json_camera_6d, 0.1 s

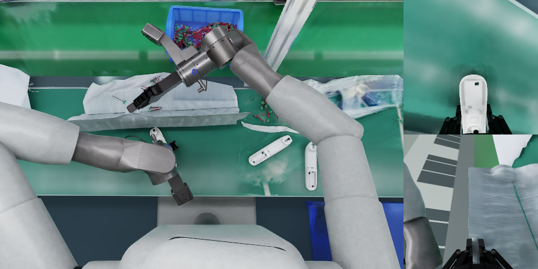R -167 -62 650, -83 56 0, -1 -2 100, 9. L -121 46 847, -13 -3 99, -89 45 -10, 34. Camera 854, -1 -21 -98
{"right": {"position": [-0.167, -0.062, 0.650], "rotation": [-0.563, -0.826, -0.017, -0.006, -0.016, 1.000], "gripper": 0.009}, "left": {"position": [-0.121, 0.046, 0.847], "rotation": [0.440, 0.894, 0.086, -0.889, 0.447, -0.098], "gripper": 0.034}}

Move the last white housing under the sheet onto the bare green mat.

{"right": {"position": [-0.167, -0.062, 0.650], "rotation": [-0.563, -0.826, -0.016, -0.005, -0.016, 1.000], "gripper": 0.000}, "left": {"position": [-0.120, 0.038, 0.823], "rotation": [0.439, 0.894, 0.093, -0.890, 0.447, -0.090], "gripper": 0.000}}
